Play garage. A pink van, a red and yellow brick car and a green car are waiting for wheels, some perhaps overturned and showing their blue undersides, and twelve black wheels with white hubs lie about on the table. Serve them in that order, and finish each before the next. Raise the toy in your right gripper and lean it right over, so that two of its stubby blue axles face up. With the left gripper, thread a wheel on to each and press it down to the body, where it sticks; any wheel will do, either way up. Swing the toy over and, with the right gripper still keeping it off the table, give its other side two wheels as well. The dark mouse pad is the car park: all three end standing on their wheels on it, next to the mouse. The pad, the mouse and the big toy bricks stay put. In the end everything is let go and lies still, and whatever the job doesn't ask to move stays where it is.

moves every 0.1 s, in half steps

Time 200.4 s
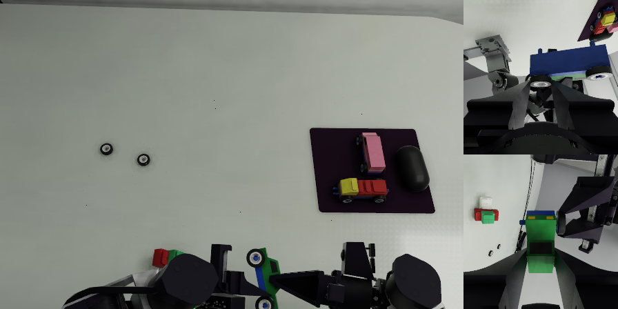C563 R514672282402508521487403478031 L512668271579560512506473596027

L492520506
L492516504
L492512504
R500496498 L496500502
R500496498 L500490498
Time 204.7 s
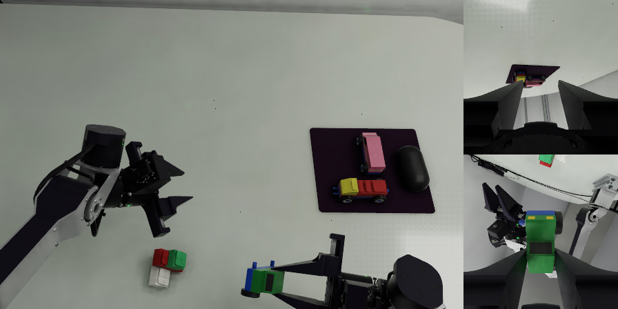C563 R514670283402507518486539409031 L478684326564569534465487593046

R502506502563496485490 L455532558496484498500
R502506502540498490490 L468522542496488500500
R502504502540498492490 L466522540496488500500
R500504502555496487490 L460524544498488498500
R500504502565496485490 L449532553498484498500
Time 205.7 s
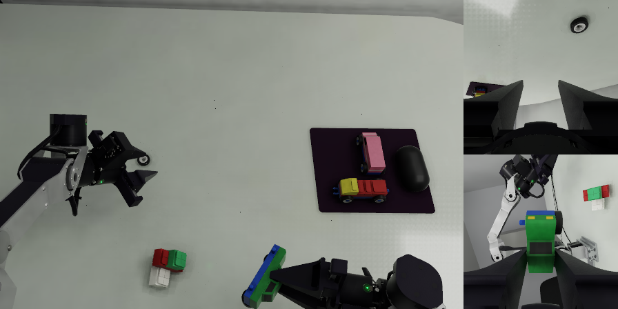C563 R514668283402508518505598479031 L459697343556572542446493584046

R502506500542498490490 L459528528498490498500
R502506500555496487490 L454530530498488496500
R502506502557496487490 L448536533498486498500
R502506502542498490490 L459530526498490498500
R500506502516500495490 L475530521498494498500
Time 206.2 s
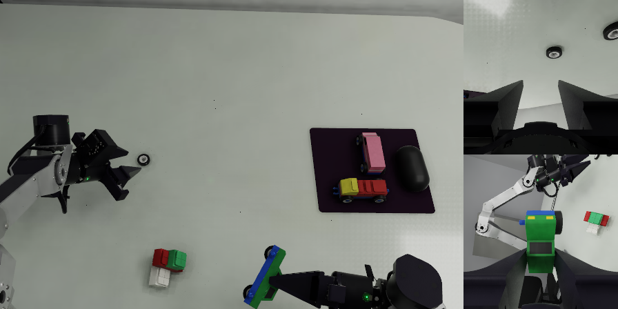C563 R514668283402509518513597522031 L448706349552573545438497578046

R500504502 L487530519500496498500
R502504502 L493528516
R502504502 L497524514500498498500
R502504502 L499520512
R500504502 L499516510500498498500
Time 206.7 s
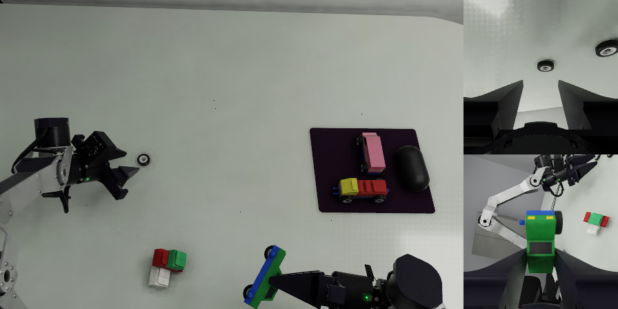C563 R514668283402509518513596523031 L446712351552573545436497577046

R500504502 L498514508
R502504502 L499512510
R502504502 L497512510502498500500
R500504502 L498510508
R500504502 L500504506
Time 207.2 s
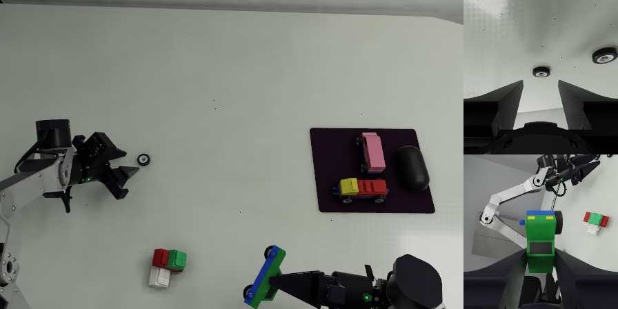C563 R514668283402509518513596523031 L445714353551572546436497577046

R502504502 L500500506
R502504502 L500498506
R502504502 L502498506
R500504502 L502496504
R500504502 L502496504
R502504502 L502496504
R502504502 L502494506
R500504502 L502494506
R500504502 L502494506
R502504502 L502494506
R502504502 L502494506
R500504502 L502496504
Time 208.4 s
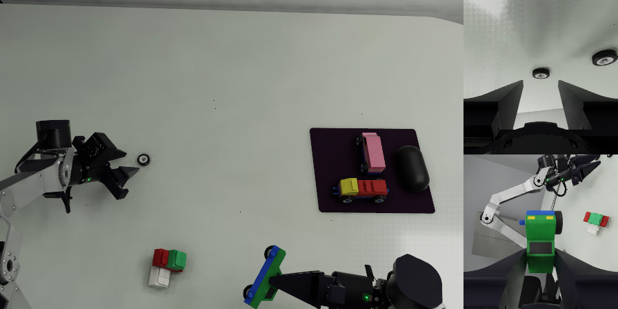C563 R514668283402509518513596523031 L445715353551572546435497576046

R500504502
R502504502
R502504502
R500504502 L515516513
R500504502 L529534526
R502504502 L533540524
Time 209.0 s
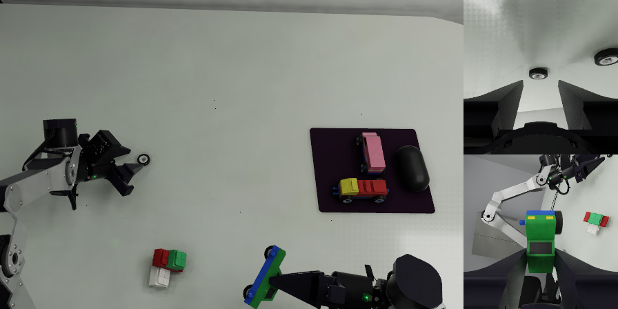C563 R514668283402509518513596523031 L448718356551572547435497576046

R502504502 L529538516
R500504502 L519524511
R500504502 L513516509
R502504502 L506508506498500500468
R502504502 L502504504500500500468
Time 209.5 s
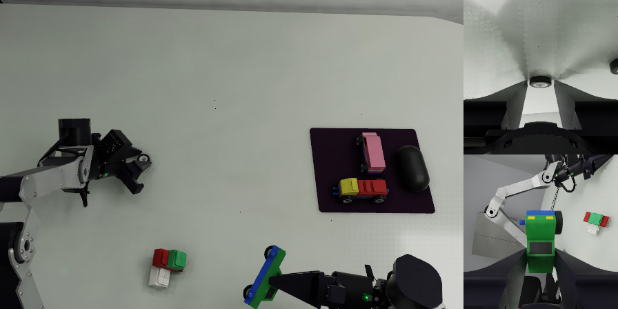C563 R514668283402509518513596523031 L451721358552572547435497576031

R500504502 L500504500500500500480
R500504502 L500504498498500500488
R502504502 L500504498498500500488
R502504502 L500504498498500500489
R500504502 L508460498500502502490
R500504502 L516414495500504502490
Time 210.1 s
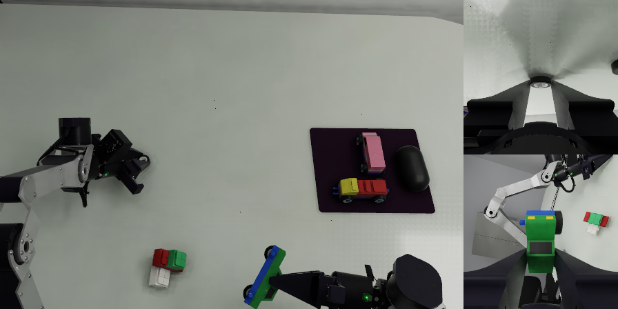C563 R514668283402509518513596523031 L452719357552573544435499576027

R502504502 L545388488508514502490
R502504502 L567382484516520501490
R502504502 L553428485510516499490
R500504502 L526466493506508500490
R500504502 L504492500
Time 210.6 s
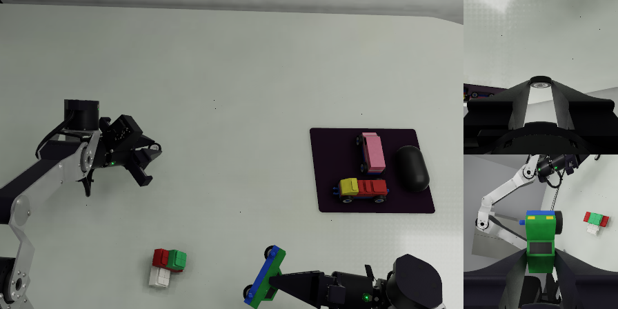C563 R514668283402509518513596523031 L461703355555571544442495581027

R502504502
R502504502
R500504502
R500504502
R502504502
R502504502
R500504502
R500504502
R502504502
R502504502
R502504502 L531470480502510500490
R500504502 L564442463506520502490
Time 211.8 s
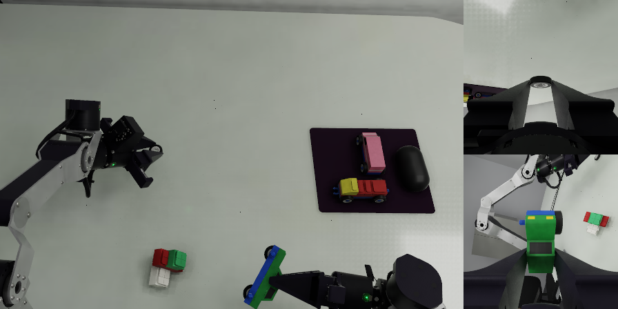C563 R514668283402509518513596523031 L461702354556571543443495582027

R500504502 L585420449512528501490
R502504502 L589414443514530499490
R502504502 L583416438512528497490
R500504502 L578418432512528497490
R500504502 L572418424512528497490
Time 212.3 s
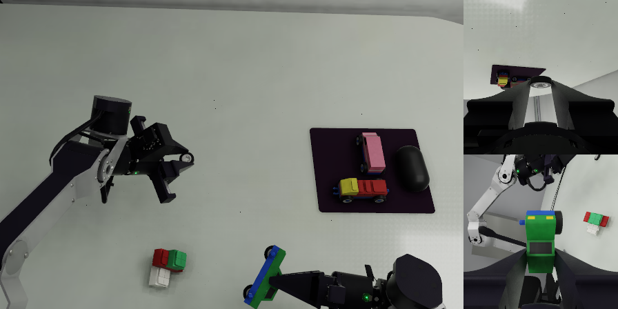C563 R514668283402509518513596523031 L479686340564569534462489592027

R502504502 L570418418512530497490
R502504502 L563420413514530497490
R502504502 L559422409514528495490
R500504502 L551426403512528495490
R500504502 L545428397512530495490
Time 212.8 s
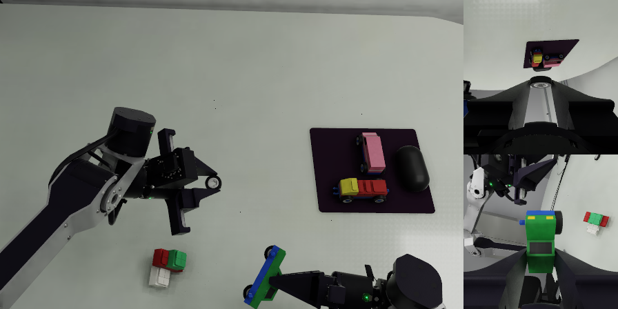C563 R514668283402509518513596523031 L493669318572566523486481597027

R502504502 L535438408510526495490
R502504502 L528444420510522495490
R500504502 L522452427508520496490
R500504502 L515468451506514498490
R502504502 L524476453506512498490
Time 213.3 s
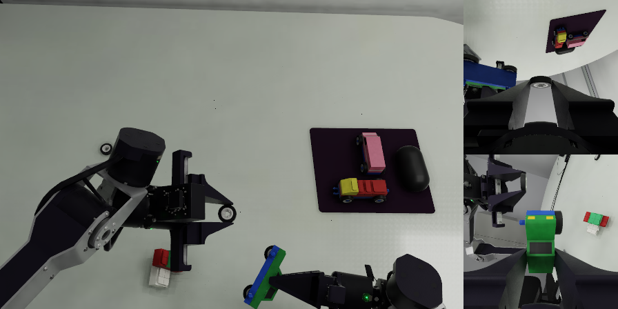C563 R514668283402509518513596523031 L499659303576563515500476597027

R502504502 L535480446506512498490
R500504502 L541480438506514498490
R500504502 L530486454504510498490
R502504502 L530498468
R502504502 L531508478
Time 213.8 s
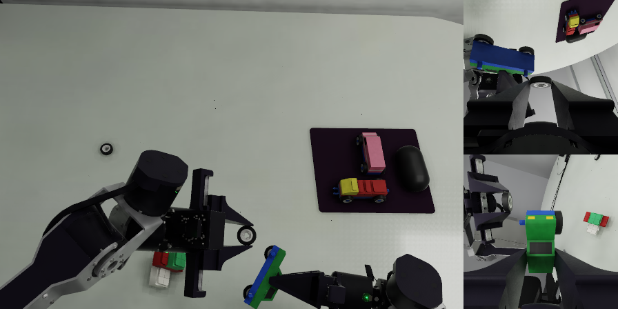C563 R514668283402509518513596523031 L505655294578562513506472596027

R500504502 L533512478
R500504502 L527516483
R502504502 L523514485
R502504502 L519514489
R500504502 L518512491
